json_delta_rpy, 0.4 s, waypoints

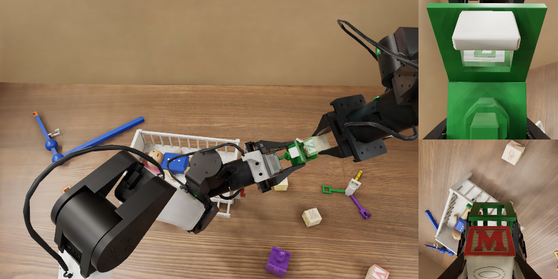R 346 -177 253, 27 41 -87, -85 -32 -42, 29. L 359 -140 192, 29 -94 18, -85 -34 -40, 39. Camera 7 -5 703, 60 6 -80, 5 -100 -4

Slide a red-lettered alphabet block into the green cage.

{"right": {"position": {"x": -0.7, "y": 0.6, "z": -4.3}, "rotation": {"roll": -0.4, "pitch": 0.2, "yaw": 0.0}, "grip": 0.20}, "left": {"position": {"x": -0.1, "y": 0.0, "z": 0.2}, "rotation": {"roll": 0.0, "pitch": 0.0, "yaw": 0.1}, "grip": 0.30}}
